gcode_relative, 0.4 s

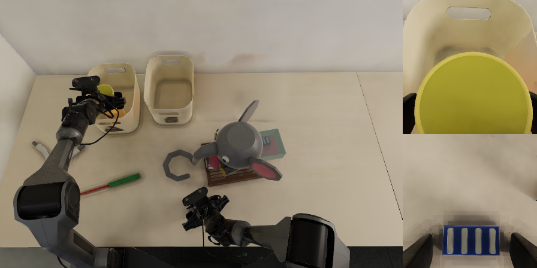R 168 23 15, 41 26 -87, 55 -84 1, 67. L 498 341 177, 69 6 -72, 10 -99 1, 92. Camera 21 8 915, 42 1 -91, 0 -100 -1

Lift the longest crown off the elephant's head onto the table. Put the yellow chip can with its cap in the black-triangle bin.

T1 G91 G1 X1.3 Y-2.1 Z16.5 A0.0 B0.0 C-0.2 S56.4
T2 G91 G1 X-10.4 Y-0.8 Z12.5 A0.1 B0.0 C0.0 S92.6
